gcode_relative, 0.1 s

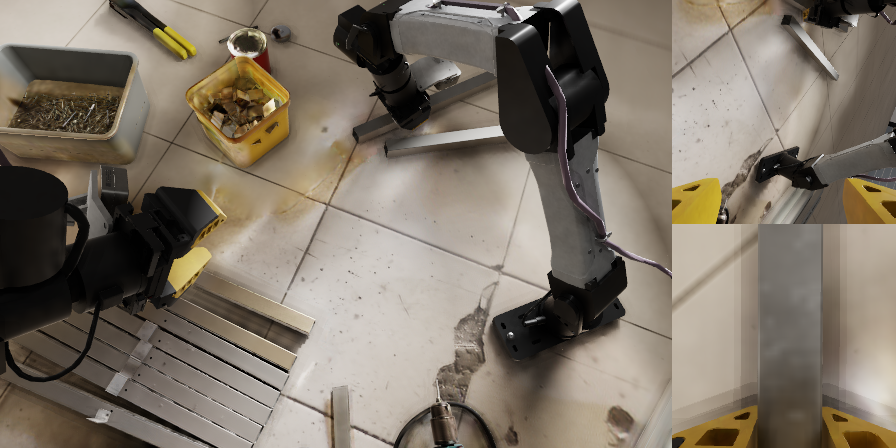R 422 -343 13, 3 -43 -90, -99 -11 2, 22. L 201 41 252, 26 -77 -58, 23 -53 82, 55. Camera 0 -12 683, 36 -17 -92, -36 -93 3

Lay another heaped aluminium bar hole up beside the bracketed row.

T1 G91 G1 X1.2 Y0.1 Z12.2 A0.1 B-0.5 C0.3 S0.0
T2 G91 G1 X-3.4 Y-2.9 Z6.7 A-1.9 B-1.0 C-0.8 S56.9
